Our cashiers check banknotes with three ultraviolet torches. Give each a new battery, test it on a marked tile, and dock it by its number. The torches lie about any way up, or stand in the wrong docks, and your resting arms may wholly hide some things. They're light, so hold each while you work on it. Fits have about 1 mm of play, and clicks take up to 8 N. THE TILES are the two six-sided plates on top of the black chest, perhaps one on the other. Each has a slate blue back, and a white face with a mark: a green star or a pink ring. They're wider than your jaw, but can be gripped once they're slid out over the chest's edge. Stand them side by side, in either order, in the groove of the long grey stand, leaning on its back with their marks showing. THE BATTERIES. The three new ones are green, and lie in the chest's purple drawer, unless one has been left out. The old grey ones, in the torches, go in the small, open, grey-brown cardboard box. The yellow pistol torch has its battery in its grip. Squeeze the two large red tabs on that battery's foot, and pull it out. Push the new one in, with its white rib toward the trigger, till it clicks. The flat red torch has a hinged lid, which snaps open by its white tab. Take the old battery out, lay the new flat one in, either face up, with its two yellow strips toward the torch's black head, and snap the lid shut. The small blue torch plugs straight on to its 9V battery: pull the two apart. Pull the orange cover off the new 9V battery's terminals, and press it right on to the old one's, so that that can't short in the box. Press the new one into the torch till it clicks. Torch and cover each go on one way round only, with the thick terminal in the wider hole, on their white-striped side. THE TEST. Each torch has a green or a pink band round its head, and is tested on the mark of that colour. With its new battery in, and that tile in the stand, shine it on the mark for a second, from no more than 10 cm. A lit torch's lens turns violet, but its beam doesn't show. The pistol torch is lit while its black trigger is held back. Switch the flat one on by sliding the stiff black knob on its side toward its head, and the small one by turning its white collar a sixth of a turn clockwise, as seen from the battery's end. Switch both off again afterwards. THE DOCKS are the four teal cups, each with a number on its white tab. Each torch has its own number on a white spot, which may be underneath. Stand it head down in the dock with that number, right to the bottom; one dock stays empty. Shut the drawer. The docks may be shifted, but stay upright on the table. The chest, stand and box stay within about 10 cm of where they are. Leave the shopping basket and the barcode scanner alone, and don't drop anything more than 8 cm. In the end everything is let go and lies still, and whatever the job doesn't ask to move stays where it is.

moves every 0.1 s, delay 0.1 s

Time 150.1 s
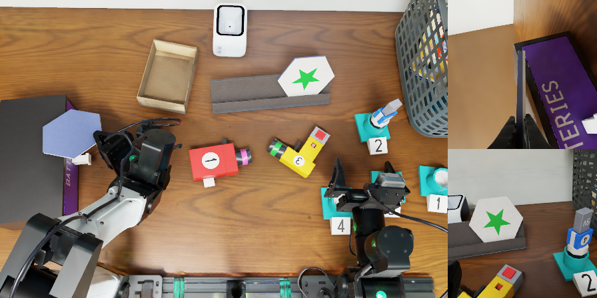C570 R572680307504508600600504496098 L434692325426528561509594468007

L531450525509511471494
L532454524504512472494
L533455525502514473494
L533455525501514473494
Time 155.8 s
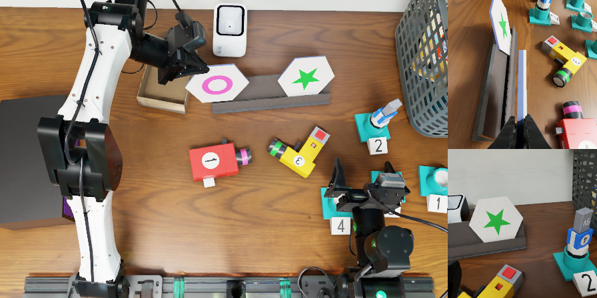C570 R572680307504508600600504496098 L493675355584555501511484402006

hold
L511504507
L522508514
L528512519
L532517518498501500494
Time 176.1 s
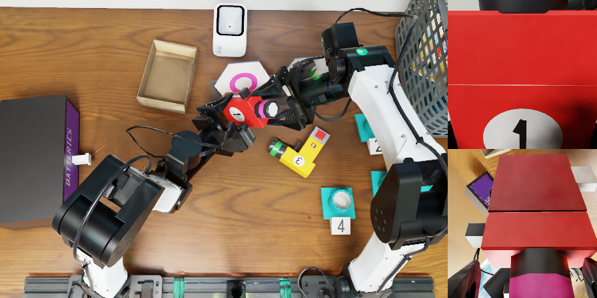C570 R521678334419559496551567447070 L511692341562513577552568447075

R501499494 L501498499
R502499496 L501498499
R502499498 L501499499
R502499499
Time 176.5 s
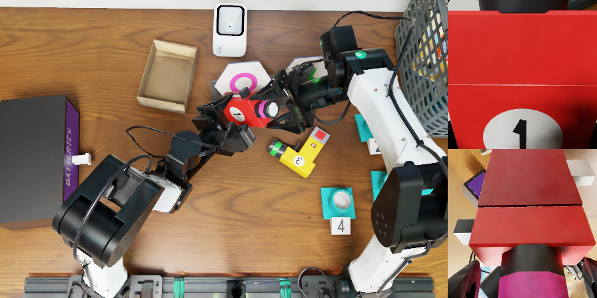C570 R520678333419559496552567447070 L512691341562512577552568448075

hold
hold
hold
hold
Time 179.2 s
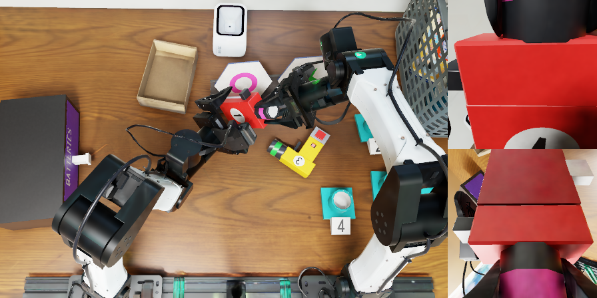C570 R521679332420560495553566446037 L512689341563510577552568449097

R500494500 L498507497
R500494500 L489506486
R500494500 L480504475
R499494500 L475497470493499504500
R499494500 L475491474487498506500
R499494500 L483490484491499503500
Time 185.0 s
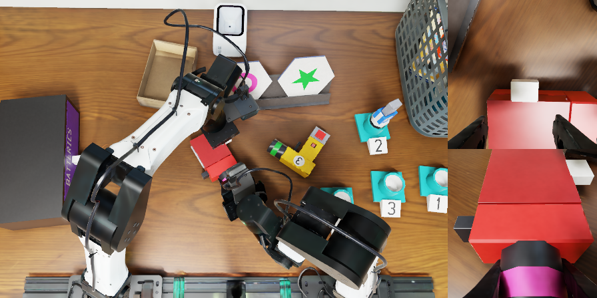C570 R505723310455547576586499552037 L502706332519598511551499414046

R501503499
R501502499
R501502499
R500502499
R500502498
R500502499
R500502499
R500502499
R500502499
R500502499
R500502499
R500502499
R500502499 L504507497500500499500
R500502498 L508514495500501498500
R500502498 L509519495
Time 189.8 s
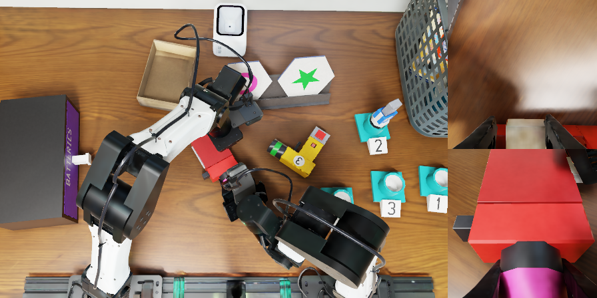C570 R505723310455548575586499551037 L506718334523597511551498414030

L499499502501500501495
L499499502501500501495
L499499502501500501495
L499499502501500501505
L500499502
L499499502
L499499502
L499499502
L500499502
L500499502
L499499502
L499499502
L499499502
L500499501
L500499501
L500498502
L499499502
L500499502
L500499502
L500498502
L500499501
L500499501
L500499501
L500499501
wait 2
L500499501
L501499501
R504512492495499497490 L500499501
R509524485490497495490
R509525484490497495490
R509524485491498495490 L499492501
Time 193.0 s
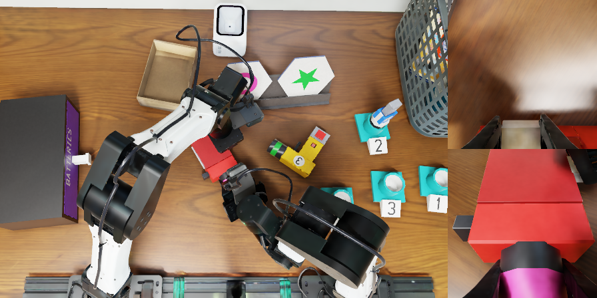C570 R505724310455548575586500552037 L506718333522597511550498414027

R508523485491498495490 L497484501
R508523486491498495490 L495478499500501499500
R510522487491499495490 L495471499501501497500
R511523488492499495490 L494466498502501495500
R512523488492499495490 L492462497502501494500
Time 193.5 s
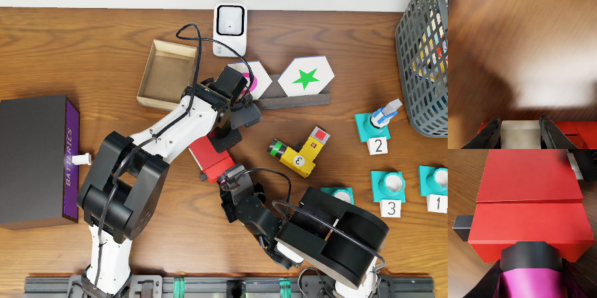C570 R503723309453549574585501553037 L504717332518598509550499414027

R513523488492499494490 L487460494502501494508
R513523488492500494490 L483460492502501495500
R513523489492500494490 L475464488502501495500
R513523489492500494490 L469470484502500495500
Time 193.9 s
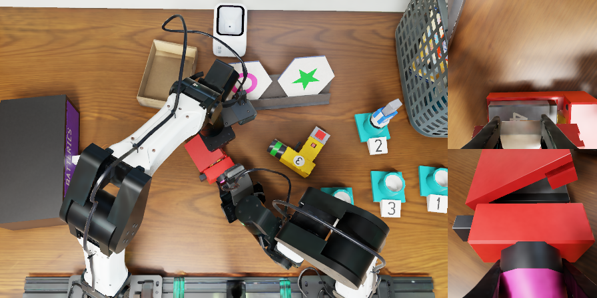C570 R503723309453549573584501554037 L499707329519598509550498413027

R513523489492500494490 L475479488501500496500
R513523489492500494490 L472486487501500497500
R513523488492500494490 L468491485501500497500
R513523489492500494490 L471493486
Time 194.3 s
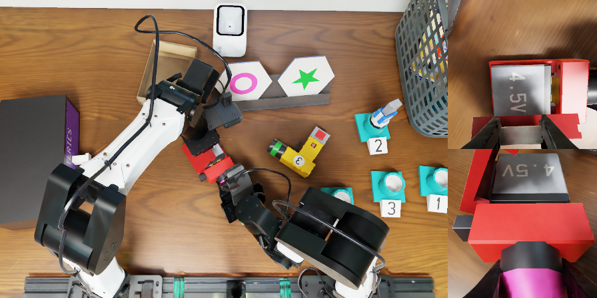C570 R503723309453549573584501554037 L491702325521597509549497413027

R511516493495501495490 L469500486
R509510496497501497490 L466506484
R509509497497501497490 L470506486
R507503500499502498490 L471515487
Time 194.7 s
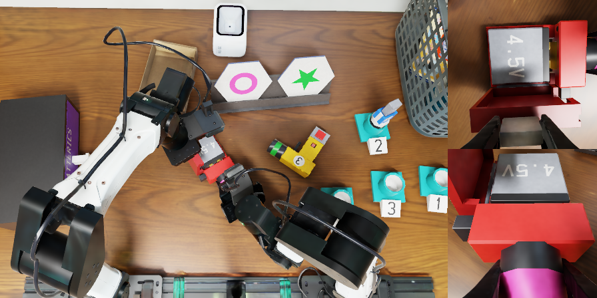C570 R503723309453549573584501554037 L484701320523597509548497412027

R504497504502503500490 L470522487
R505497503502503500490 L471521488
R506499502501503500490 L472530489499498502500
R505499502 L476536491
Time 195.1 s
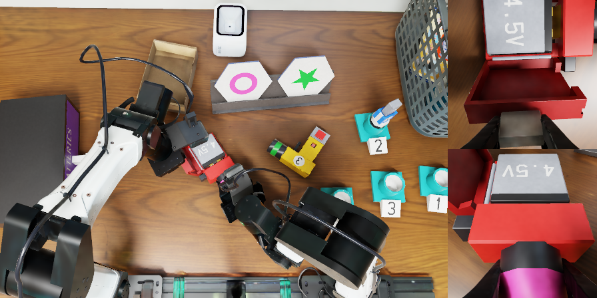C570 R503723309453549574584499554037 L476704315525596510549496413027

R504500501 L481530492
R503500500 L489517494
R502500499 L495508498
R502501499 L496507498500499500519
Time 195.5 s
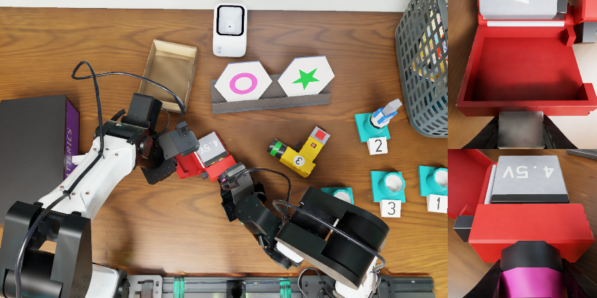C570 R504723310455548575586499551037 L471712313524597510549497413027

R502501499 L496506498500499500519
L498506497499499499510
L503505495498500497500
L504504496498500497500
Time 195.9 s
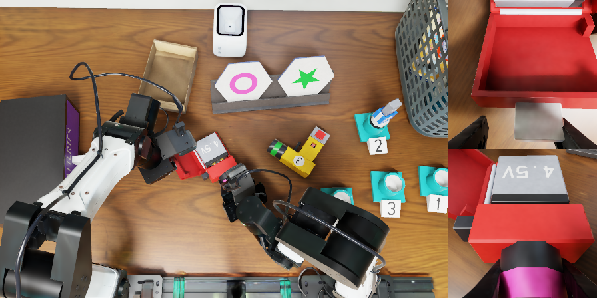C570 R505723310455548575586499552037 L468713314520597512550500414045

L505502497499501497500
L501487496499500497500
L497472494499500497500
L498471498
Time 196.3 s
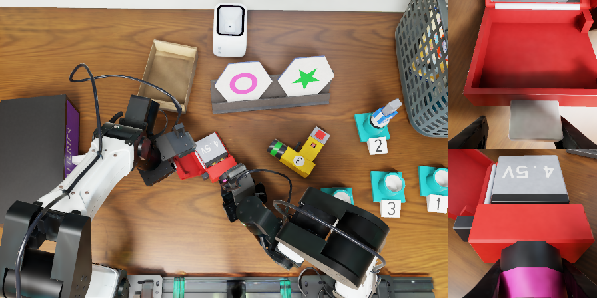C570 R505723310455548575586499552037 L468713311520598508551497414045

L506466513505493497500
L511467516503485498500
L515474515500478499500
L518480516500474500500
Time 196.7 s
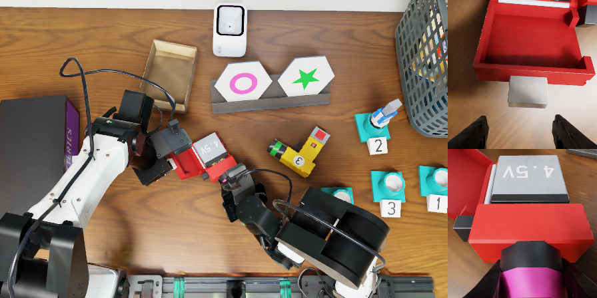C570 R505723310455548575586499552037 L468707311520598508557495418045

L518487514498471501500
L516491514496470502500
L515493514496469502500
L515493515497469503500
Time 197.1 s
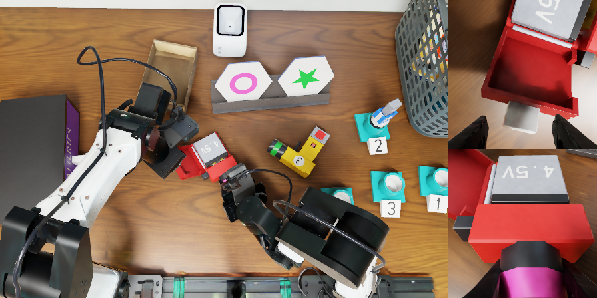C570 R505723310455548575586499552037 L473705315518598509575492435045

L516493514497469503540
L516493515497468503540
L516493515497468502522
L516492515497468502505
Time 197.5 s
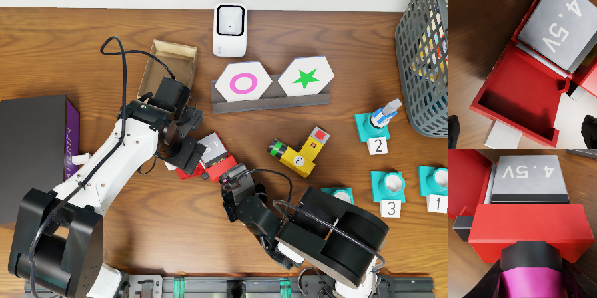C570 R505723310455548575586499552037 L478705317514599508589491455084

L516492514497469503500
L517493515498469503500
L517493515498469503500
L516494514498469503500
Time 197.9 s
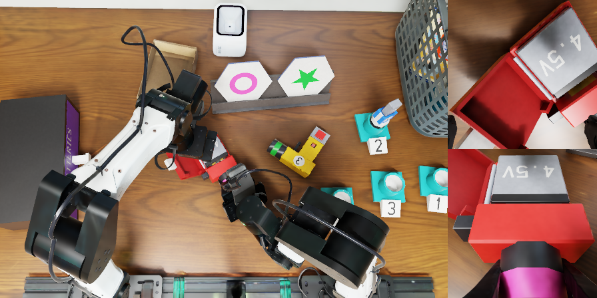C570 R505723310455548575586499552037 L483706320509599504599491486089

L516494514498469503500
L517494514498469503500
L517493514498471503500
L515493513499474502500
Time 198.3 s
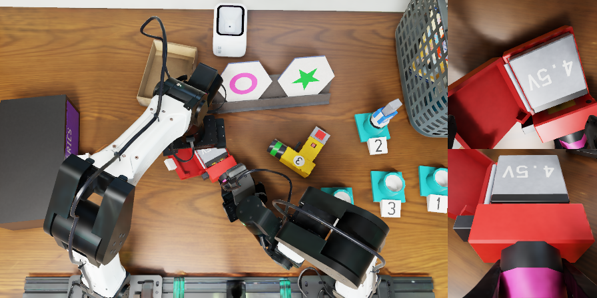C570 R505723310455548575586499552037 L487706323506600501599494512089

L513494511500478502500
L509494508501484502500
L509494508501486502500
L509494508500487503500
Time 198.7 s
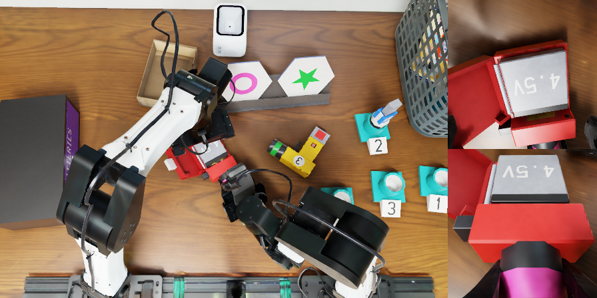C570 R505723310455548575586499552037 L491706325505600499594496535089

L510494509500486503500
L511495508500485503500
L508494507501489502500
L506494506502493502500
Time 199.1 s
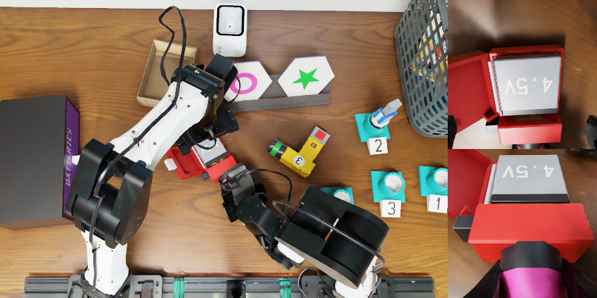C570 R505723310455548575586499552037 L493706327504600496589498546089

L504494504502496502500
L503494504502498502500
L503495504502499502500
L504495504
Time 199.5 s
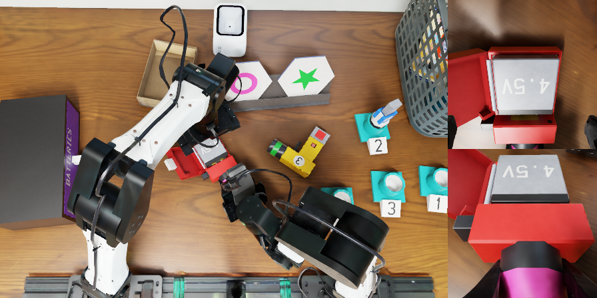C570 R505723310455548575586499552037 L493706327504600497587498550089

L503496503
L501498502
hold
hold
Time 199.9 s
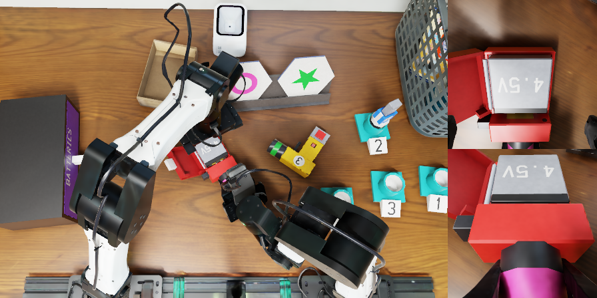C570 R505723310455548575586499552037 L494705328503600498587498550089

hold
hold
hold
L501510495500500502500
L502519492500500504500
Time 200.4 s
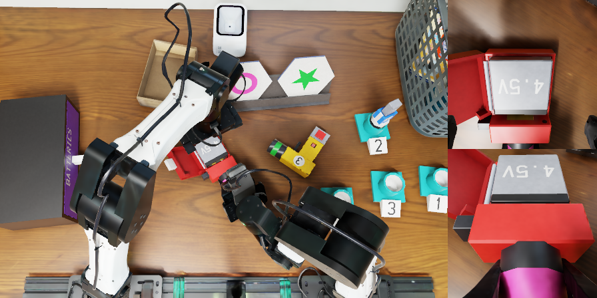C570 R505723310455548575586499552037 L494705328502600499586499550089

L500520490499500505500
L497524490497499505500
L495524493498499503500
L496524494498499502500
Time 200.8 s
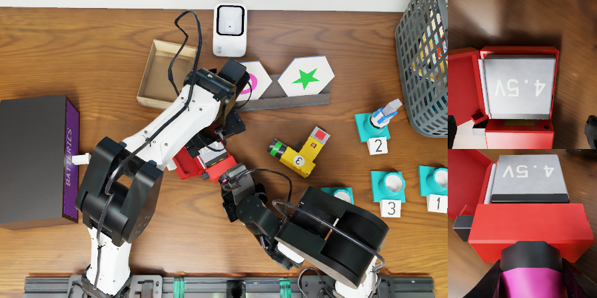C570 R505723310455548575586499552037 L496708327499600499587501550089

L496521493498500502500
L497519494
L497517495
L497517495
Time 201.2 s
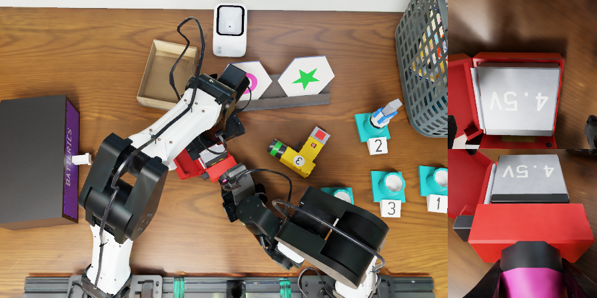C570 R505723310455548575586499552037 L496713327498600499586502550089

L497517495
L496517495
L496513494
L496510493
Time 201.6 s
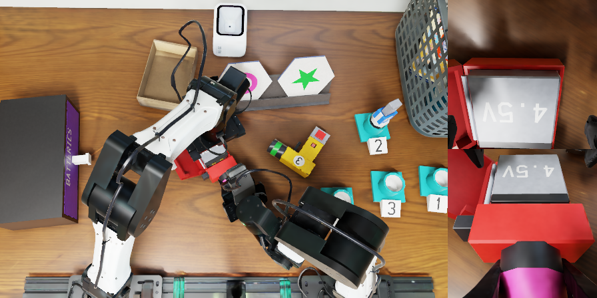C570 R505723310455548575586499552037 L496716328498600499586502550089

L496508494
L496508494
L496508494
L497506495
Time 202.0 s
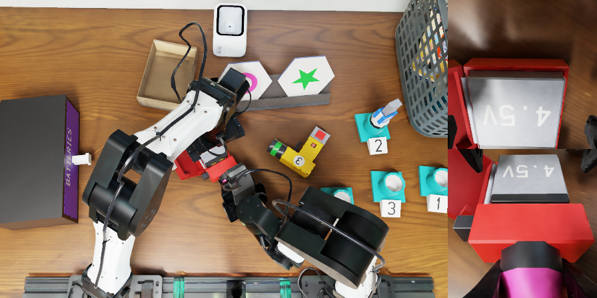C570 R505723310455548575586499552037 L496717327498600499586502550089

L498503497
L499502499
hold
hold
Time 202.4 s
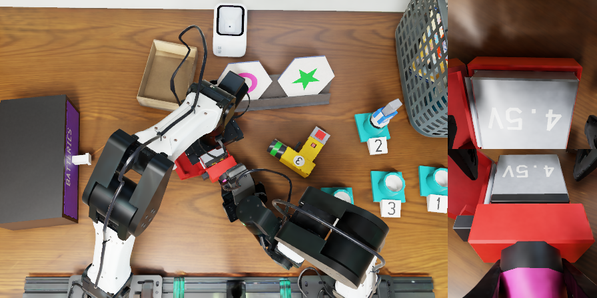C570 R505723310455548575586499552037 L495719326497600497586504550089

hold
L500500500500500500460
L500500500500500500460
L500500500500500500460
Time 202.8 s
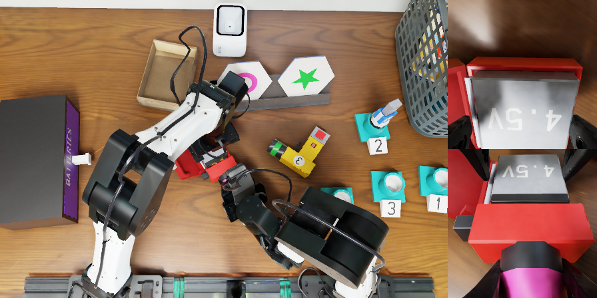C570 R505723310455548575586499552037 L495719326497600497586504550068

L497502497499500501460
L495502496498499502460
L493502495497499503480
L497500498
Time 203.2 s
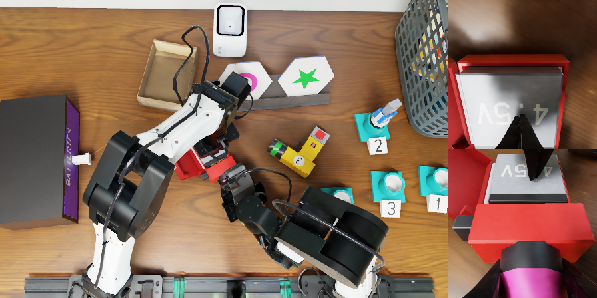C570 R504724310455549575585499552037 L496718326497600499587503549000

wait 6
L499500500499499500540
L500500500499499499540
L500500502500499499540
L502500502500500499540
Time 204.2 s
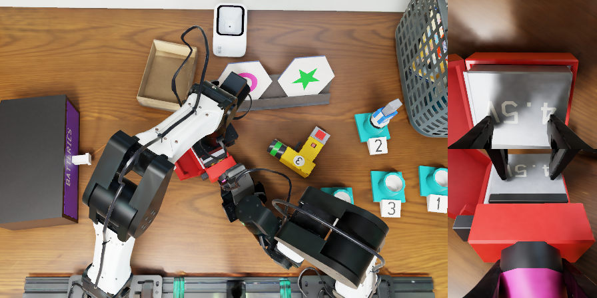C570 R504724310455549575585499552037 L495718325496600498587505550038

L503501502500500499540
L504501502500501499521
L504498503501501498506
L504495503502500498500
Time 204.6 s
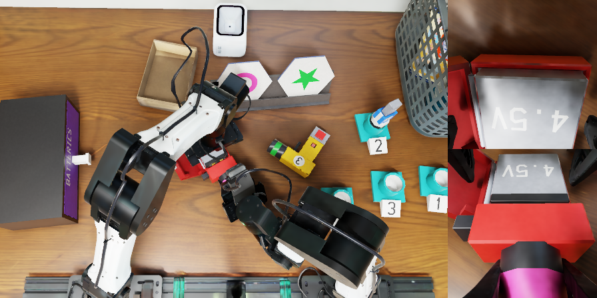C570 R505724310455548575585499552037 L494719325495600496586507550088

L504495503
L503495502
L503495502
L503495502
L502495502
L502496502
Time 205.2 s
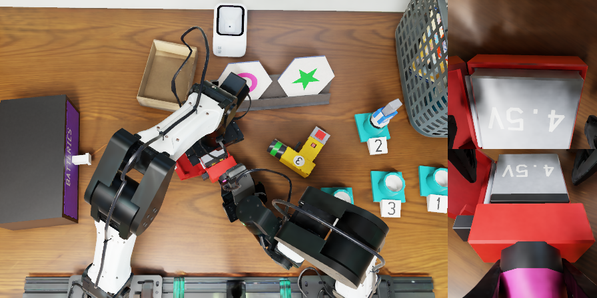C570 R505724310455548575585499552037 L495719325496600496586506550089

L501484501
L501471501500500499500
L502460501
L502456501
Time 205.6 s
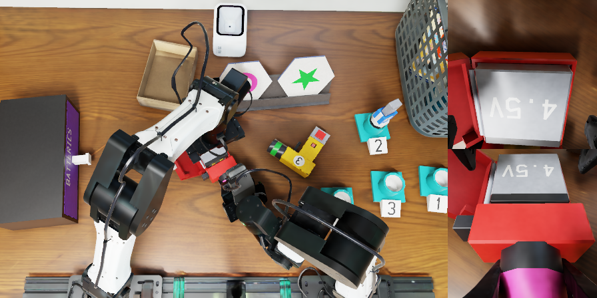C570 R505724310455548575585499552037 L495715326496600496586505550089

L501470501
L500485500
L498496497
L497499495
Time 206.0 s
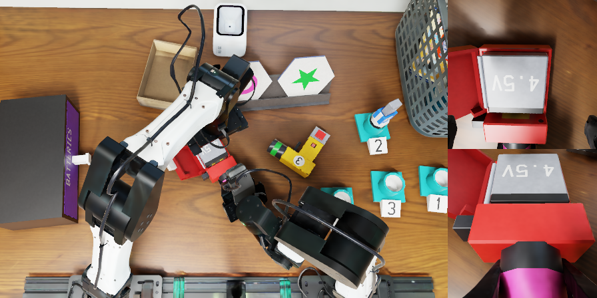C570 R505724310455548575585499552037 L497706327498600499586502550089

L498499495
L498499497
L499499498
L499499498
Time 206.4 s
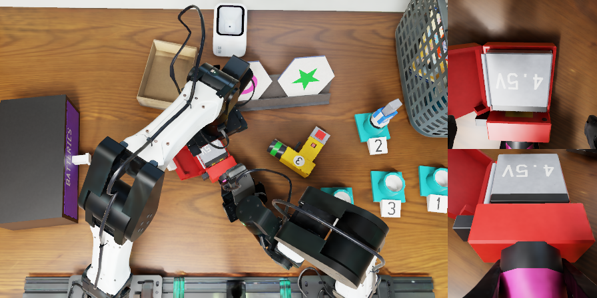C570 R505724310455548575585499552037 L496706327497600497586504550089

hold
hold
hold
hold
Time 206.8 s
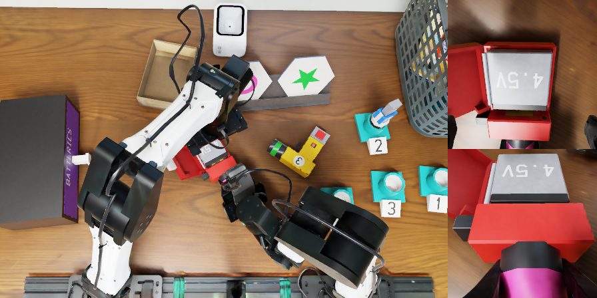C570 R505724310455548575585499552037 L496705327498600498586503550089

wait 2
L497512496
L494520494
L494520494
L496520497
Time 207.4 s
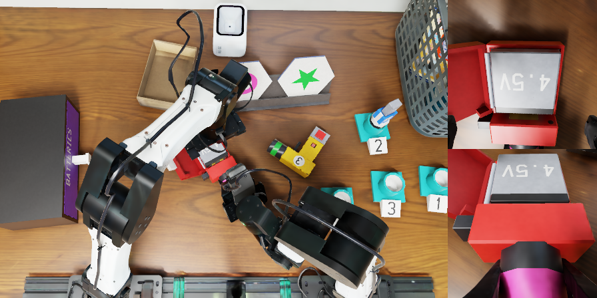C570 R505724310455548575585499552037 L495708325497600497586504550089

L498518500
L498519500
L498518500
L499517501
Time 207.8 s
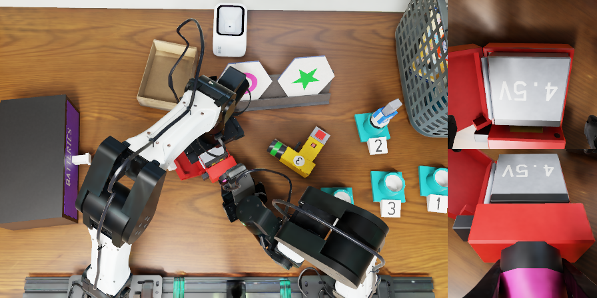C570 R505724310455548575585499552037 L495712325498600498586503550089

L499518501
L499521500
L498523500497501501500
L498524499497501501500
